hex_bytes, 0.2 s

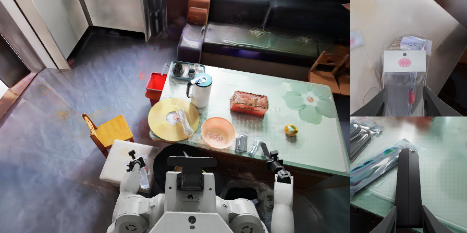R 622 1330 533, -2 56 83, 98 -16 13, 29. L -261 1478 546, -2 89 46, 90 -19 39, 42. Camera 1382, 0 84 54, 100 0 0

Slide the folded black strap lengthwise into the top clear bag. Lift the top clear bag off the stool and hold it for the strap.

99E73970B79F86856ECC58F38D3635632811692A46
